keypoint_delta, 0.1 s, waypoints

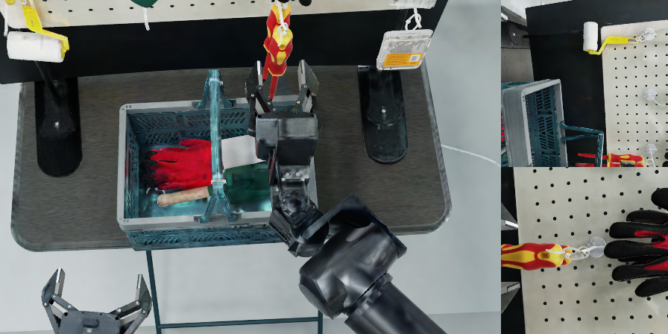R 41 880 481, -5 1 100, 100 5 5, 53. L -211 1018 246, 7 4 100, 100 6 -7, 107. Camera 1190, 0 93 36, 100 0 0

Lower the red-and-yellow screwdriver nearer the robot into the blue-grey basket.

R502497515504498501491497501
